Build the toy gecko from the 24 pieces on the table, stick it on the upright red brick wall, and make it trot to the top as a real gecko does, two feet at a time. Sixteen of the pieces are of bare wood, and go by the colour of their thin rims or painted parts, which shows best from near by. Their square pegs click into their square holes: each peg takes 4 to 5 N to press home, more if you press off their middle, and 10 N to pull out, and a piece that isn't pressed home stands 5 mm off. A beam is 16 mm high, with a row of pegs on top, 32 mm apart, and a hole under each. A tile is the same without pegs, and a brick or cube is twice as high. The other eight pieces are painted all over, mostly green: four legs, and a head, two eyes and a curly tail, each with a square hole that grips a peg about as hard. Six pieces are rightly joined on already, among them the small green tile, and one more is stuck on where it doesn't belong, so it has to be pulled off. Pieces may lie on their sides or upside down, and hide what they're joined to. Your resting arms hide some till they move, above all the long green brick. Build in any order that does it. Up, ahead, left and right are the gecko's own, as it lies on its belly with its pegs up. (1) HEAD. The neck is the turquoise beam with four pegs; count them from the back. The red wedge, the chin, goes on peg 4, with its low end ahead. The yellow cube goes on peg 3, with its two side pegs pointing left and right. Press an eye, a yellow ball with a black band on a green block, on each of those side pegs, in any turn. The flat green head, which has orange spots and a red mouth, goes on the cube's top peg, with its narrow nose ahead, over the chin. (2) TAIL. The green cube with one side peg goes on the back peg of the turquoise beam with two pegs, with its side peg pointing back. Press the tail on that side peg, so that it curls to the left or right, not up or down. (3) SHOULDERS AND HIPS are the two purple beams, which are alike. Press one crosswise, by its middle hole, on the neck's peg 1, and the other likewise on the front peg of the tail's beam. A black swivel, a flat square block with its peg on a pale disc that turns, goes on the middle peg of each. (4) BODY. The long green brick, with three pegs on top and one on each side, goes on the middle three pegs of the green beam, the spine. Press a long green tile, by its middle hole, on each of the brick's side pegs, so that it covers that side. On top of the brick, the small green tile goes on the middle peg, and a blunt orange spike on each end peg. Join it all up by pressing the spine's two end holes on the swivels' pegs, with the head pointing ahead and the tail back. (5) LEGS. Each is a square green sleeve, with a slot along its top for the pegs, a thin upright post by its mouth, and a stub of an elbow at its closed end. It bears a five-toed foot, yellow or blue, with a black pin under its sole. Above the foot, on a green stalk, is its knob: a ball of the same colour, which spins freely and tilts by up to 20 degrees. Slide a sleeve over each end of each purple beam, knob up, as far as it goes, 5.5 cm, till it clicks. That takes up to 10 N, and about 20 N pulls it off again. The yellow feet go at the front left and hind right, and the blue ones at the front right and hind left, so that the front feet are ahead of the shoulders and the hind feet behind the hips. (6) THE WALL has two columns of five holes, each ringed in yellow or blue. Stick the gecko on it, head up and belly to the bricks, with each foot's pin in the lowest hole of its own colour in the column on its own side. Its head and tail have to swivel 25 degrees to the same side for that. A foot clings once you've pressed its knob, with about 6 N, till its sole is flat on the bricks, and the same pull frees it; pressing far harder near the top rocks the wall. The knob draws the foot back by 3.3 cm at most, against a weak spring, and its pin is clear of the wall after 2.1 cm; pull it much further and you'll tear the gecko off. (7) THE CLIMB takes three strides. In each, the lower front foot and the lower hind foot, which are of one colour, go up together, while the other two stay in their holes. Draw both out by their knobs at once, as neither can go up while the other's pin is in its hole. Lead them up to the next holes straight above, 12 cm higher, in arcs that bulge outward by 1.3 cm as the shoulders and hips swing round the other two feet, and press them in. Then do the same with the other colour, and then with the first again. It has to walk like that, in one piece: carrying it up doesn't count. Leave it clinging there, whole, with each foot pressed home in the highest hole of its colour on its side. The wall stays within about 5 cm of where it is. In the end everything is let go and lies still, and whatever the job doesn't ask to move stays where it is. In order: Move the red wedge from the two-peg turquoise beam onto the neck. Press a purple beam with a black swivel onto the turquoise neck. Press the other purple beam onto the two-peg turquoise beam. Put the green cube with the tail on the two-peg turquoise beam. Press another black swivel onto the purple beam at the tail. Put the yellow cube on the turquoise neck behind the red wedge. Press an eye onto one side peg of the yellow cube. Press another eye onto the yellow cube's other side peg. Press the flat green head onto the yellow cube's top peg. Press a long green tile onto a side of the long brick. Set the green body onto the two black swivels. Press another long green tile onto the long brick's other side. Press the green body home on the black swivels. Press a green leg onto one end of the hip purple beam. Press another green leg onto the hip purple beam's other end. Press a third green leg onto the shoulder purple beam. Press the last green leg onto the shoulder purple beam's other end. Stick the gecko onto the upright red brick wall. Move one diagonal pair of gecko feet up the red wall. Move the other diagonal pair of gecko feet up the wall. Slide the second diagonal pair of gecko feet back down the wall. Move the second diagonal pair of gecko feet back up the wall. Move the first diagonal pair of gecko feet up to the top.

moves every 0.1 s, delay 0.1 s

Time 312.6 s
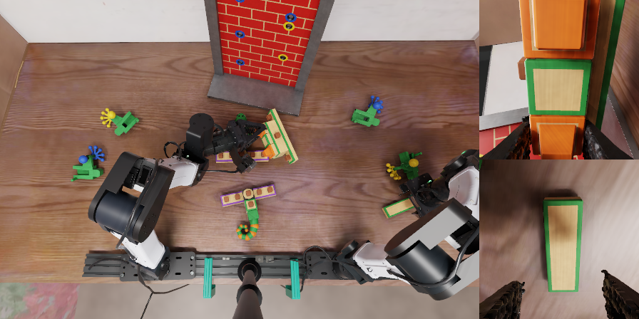C570 R614705293500600500539500408054 L515688341590522538476597500031

L499501500
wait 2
R499510499500501500500
R498518498500503500500
R498518498500503500500
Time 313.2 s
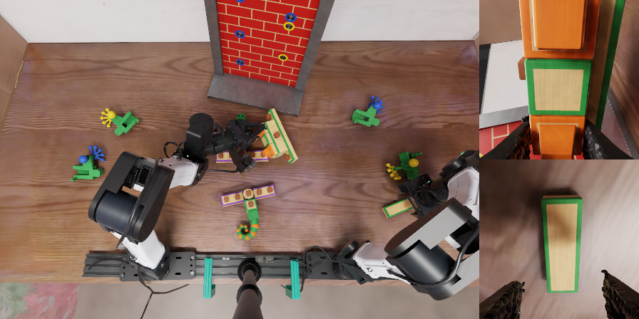C570 R614707292499600500539500408054 L514688342590522538476597500031

R499515499
R501513501
R501512501
R501511501
